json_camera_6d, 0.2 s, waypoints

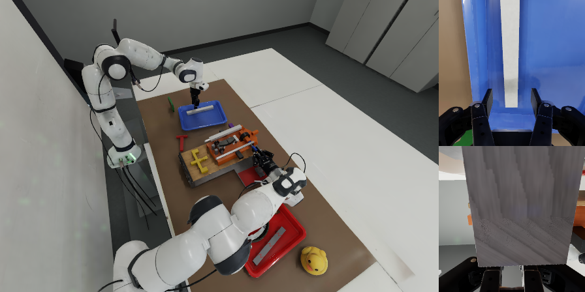R 202 21 1015, -47 -70 53, -88 37 -30, 21. L -186 -303 1345, -15 65 74, 35 74 -57, 55. Camera 951, 0 -61 -79
{"right": {"position": [0.202, 0.021, 1.015], "rotation": [-0.018, 0.608, 0.794, -0.881, 0.366, -0.300], "gripper": 0.021}, "left": {"position": [-0.186, -0.303, 1.345], "rotation": [0.925, -0.171, 0.339, 0.348, 0.741, -0.575], "gripper": 0.055}}

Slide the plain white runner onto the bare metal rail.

{"right": {"position": [0.202, 0.021, 1.015], "rotation": [-0.017, 0.607, 0.794, -0.881, 0.366, -0.299], "gripper": 0.000}, "left": {"position": [-0.157, -0.311, 1.353], "rotation": [0.937, -0.248, 0.246, 0.347, 0.743, -0.573], "gripper": 0.055}}
